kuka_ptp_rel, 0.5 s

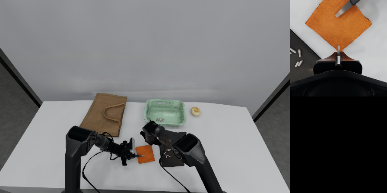R joints 36 135 -93 -4 48 76, 355 -14 60, 8 0 -100, 54 84 4, 4. L joints -16 126 -44 86 -32 -21, 281 95 32, 8 -59 -80, 99 11 2, 12. Camera -89 -12 989, 67 4 -74, 4 -100 -2

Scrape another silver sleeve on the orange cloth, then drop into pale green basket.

R: PTP_REL {A1 -12.94, A2 7.74, A3 -23.78, A4 2.58, A5 3.86, A6 -68.88}
R: GRIP(0.0)
L: PTP_REL {A1 0.12, A2 0.15, A3 0.26, A4 -0.64, A5 -0.16, A6 0.92}
L: GRIP(0.0)
